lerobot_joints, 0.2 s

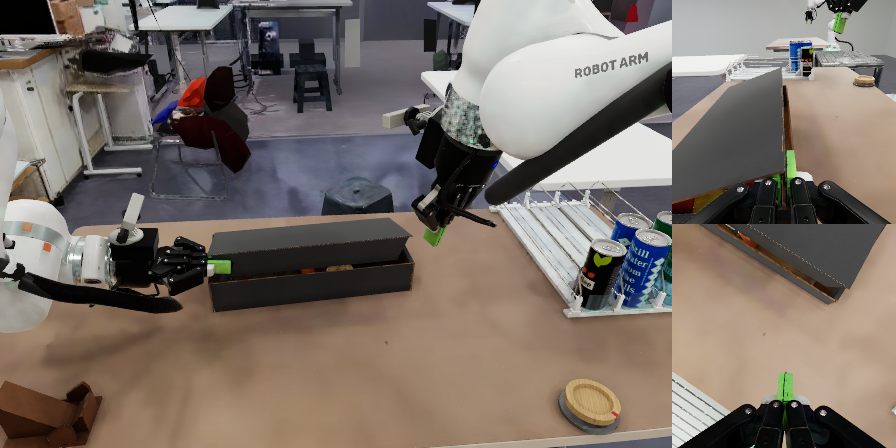R joints 42 -22 -7 -138 -3 130 1, 407 -131 203, 20 15 -97, 58 -81 -1, 0. L joints -27 21 32 -131 -93 87 151, 513 189 92, 9 -99 -12, -100 -9 -3, 4. Camera -149 53 564, 85 -7 -52, -8 -100 0
{"right_j1.pos": 41.7, "right_j2.pos": -22.0, "right_j3.pos": -6.7, "right_j4.pos": -137.8, "right_j5.pos": -2.5, "right_j6.pos": 130.3, "right_j7.pos": 0.7, "right_grip.pos": 0, "left_j1.pos": -26.7, "left_j2.pos": 21.4, "left_j3.pos": 32.4, "left_j4.pos": -130.9, "left_j5.pos": -92.9, "left_j6.pos": 87.1, "left_j7.pos": 150.6, "left_grip.pos": 4}

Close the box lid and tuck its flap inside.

{"right_j1.pos": 41.7, "right_j2.pos": -22.0, "right_j3.pos": -6.7, "right_j4.pos": -137.8, "right_j5.pos": -2.5, "right_j6.pos": 130.3, "right_j7.pos": 0.7, "right_grip.pos": 0, "left_j1.pos": -26.7, "left_j2.pos": 21.7, "left_j3.pos": 32.2, "left_j4.pos": -131.3, "left_j5.pos": -93.4, "left_j6.pos": 87.1, "left_j7.pos": 152.8, "left_grip.pos": 0}
